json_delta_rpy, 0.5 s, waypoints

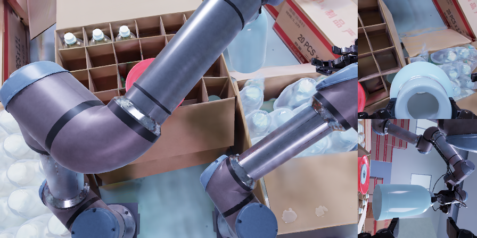R 496 -480 642, 13 94 32, -10 -31 95, 73. L 548 -200 774, -6 -28 -96, -16 -94 29, 77. Camera 36 -1 1291, 36 -2 -93, -3 -100 1

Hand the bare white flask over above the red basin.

{"right": {"position": {"x": 9.6, "y": 18.6, "z": 24.0}, "rotation": {"roll": -47.2, "pitch": 2.9, "yaw": 1.4}}, "left": {"position": {"x": 14.1, "y": 58.5, "z": -87.0}, "rotation": {"roll": 19.1, "pitch": -2.7, "yaw": -0.5}, "grip": 0.75}}
